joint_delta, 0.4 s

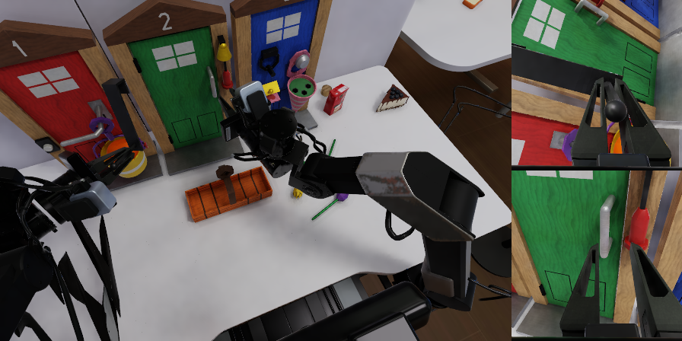R joints 41 121 -76 -45 -27 2, 474 -13 245, 97 24 1, 24 -97 0, 22. L joints 0 98 -61 -20 -56 72, 393 193 256, 54 -83 -16, -51 -17 -84, 11. Camera 66 70 677, 46 -16 -88, -34 -94 0

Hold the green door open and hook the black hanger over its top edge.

R503514485502503497499 L462610378424420567489
